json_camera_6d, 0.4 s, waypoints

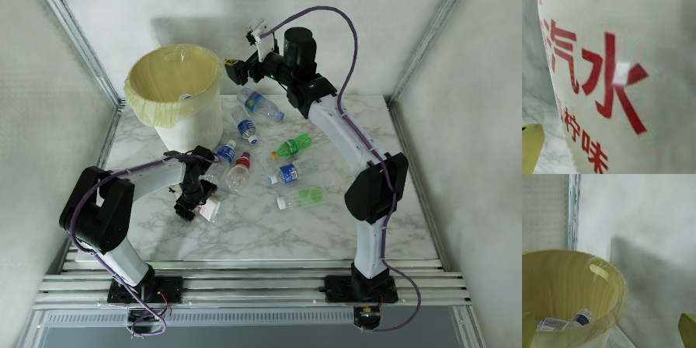R -54 -312 695, -78 -51 36, 61 -75 26, 93. L -198 107 893, 1 54 84, 53 -72 46, 82. Camera 851, 1 -51 -86
{"right": {"position": [-0.054, -0.312, 0.695], "rotation": [-0.138, -0.425, -0.895, 0.608, -0.750, 0.262], "gripper": 0.093}, "left": {"position": [-0.198, 0.107, 0.893], "rotation": [-0.850, -0.436, 0.296, 0.527, -0.717, 0.456], "gripper": 0.082}}

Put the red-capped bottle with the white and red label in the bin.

{"right": {"position": [0.059, -0.299, 0.804], "rotation": [-0.335, -0.522, -0.784, 0.545, -0.786, 0.291], "gripper": 0.093}, "left": {"position": [-0.195, 0.099, 0.890], "rotation": [-0.859, -0.424, 0.288, 0.512, -0.730, 0.453], "gripper": 0.017}}
